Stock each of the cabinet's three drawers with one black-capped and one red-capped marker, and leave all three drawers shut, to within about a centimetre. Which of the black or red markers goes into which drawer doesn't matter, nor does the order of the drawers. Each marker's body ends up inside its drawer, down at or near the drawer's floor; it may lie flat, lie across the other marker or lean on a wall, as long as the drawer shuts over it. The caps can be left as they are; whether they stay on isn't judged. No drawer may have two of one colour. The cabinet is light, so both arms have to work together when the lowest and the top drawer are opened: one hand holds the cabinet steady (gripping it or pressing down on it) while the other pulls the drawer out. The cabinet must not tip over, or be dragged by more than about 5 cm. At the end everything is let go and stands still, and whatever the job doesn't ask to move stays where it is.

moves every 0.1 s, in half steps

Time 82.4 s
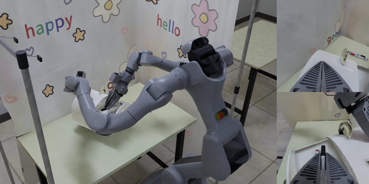C534 R450780627446575461441500581014e571740649 L422771652508566575599500489000e454715517

R497506500500500497490
R499510494
R501510493
R501510493e507496511
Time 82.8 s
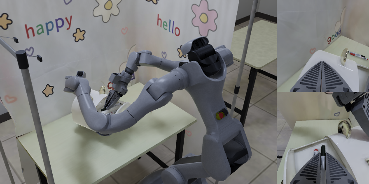C534 R450782627447575461441501581014e570739649 L422771652508566575599500489000e454715517

R501508493497498500514e507496511
R499500504500498503511
R500498500499500502509
hold
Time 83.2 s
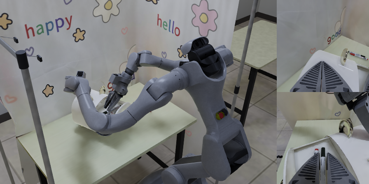C534 R450782627447575461440500580023e571739651 L422771652508566575599500489000e454715517

R498500496
R501500496
hold
hold
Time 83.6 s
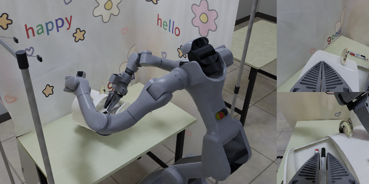C534 R450782627447575460440501580023e571739651 L422771652508566575599500489000e454715517

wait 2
R500486500499500502500
R500472500496500505500
R504456498491504514500
R509448492487510518500
